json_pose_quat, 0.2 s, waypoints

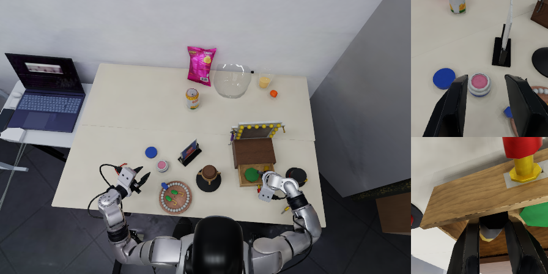R 301 -217 56, 33 -7 -94, 22 97 0, 21. L 258 282 173, 77 -48 -42, -53 -85 0, 34. Camera 56 42 1001, 40 2 -92, 7 -100 1
{"right": {"position": [0.301, -0.217, 0.056], "rotation": [0.168, 0.111, 0.979, -0.017], "gripper": 0.021}, "left": {"position": [0.258, 0.282, 0.173], "rotation": [0.149, 0.810, -0.231, 0.518], "gripper": 0.034}}

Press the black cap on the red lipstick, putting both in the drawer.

{"right": {"position": [0.300, -0.217, 0.053], "rotation": [0.165, 0.111, 0.980, -0.014], "gripper": 0.034}, "left": {"gripper": 0.036}}
